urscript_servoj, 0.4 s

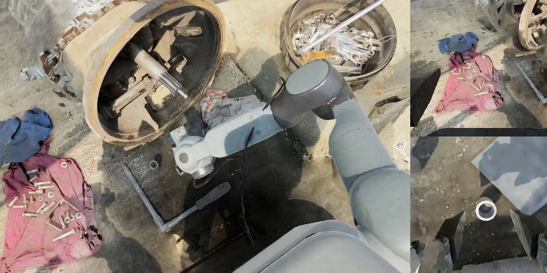R joints -6 67 -80 80 137 -6 53, 387 -66 67, 11 -1 -99, -9 -100 0, 51. L joints 135 -50 -110 -122 -52 34 52, 302 446 541, 74 -32 -59, -39 -92 1, 101. Camera 154 35 1343, 22 -15 -96, -56 -83 0
servoj([-0.1066, 1.1764, -1.3968, 1.3974, 2.3851, -0.1009, 0.9200]) # right
rq_move(126) # right
servoj([2.3520, -0.8732, -1.9244, -2.1248, -0.9062, 0.5876, 0.8995]) # left
rq_move(0) # left

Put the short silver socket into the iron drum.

servoj([-0.1408, 1.2087, -1.4089, 1.3248, 2.3683, -0.1058, 0.8808]) # right
rq_move(125) # right
